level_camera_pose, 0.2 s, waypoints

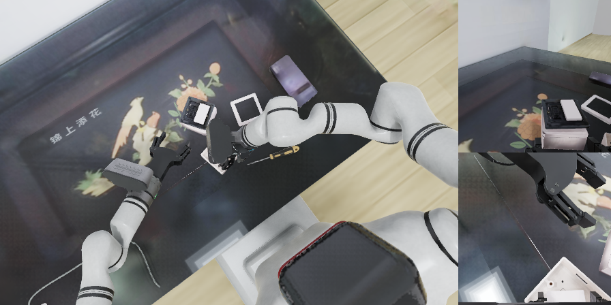R -21 799 151, -37 93 -3, -6 0 100, 65. L -150 745 174, 28 50 82, 95 0 -33, 65. Camera 841, 0 98 19, 100 0 0
R495700288463593497494500600065 L463686293528550582595500467065

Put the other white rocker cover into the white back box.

R494691289463593498495500600066
